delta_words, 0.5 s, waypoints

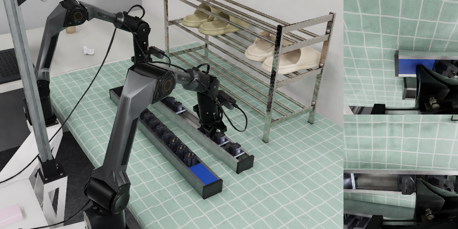R 132 732 1018, 15 97 20, 58 8 -81, 0. L -109 722 1359, 1 100 2, 57 1 -82, 0. Camera 777, 0 54 84, 100 0 0

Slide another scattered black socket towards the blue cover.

R left 45 down 1 away 68 tipaway 2 tipright 3 L left 14 down 25 near 9 tipnear 2 tipleft 4
